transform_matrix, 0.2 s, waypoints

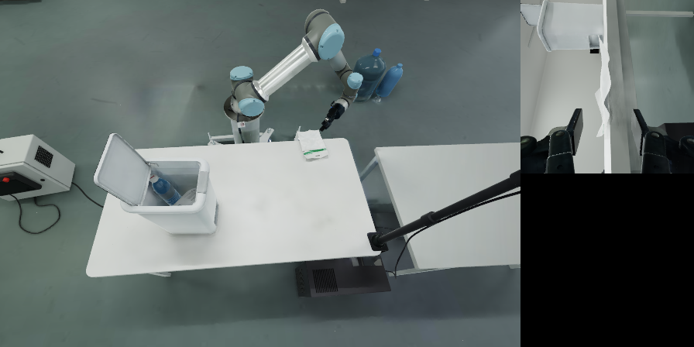R -37 468 7, 96 -29 -4, -4 0 -100, 49. Camera 851 481 959, -44 -19 -88, -41 91 1
matrix: -0.286 -0.038 0.957 -0.037 -0.958 0.004 -0.286 0.468 0.007 -0.999 -0.037 0.007; gripper: 0.049

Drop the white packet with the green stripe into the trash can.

matrix: -0.281 -0.030 0.959 -0.019 -0.960 0.006 -0.281 0.465 0.002 -1.000 -0.030 0.007; gripper: 0.045
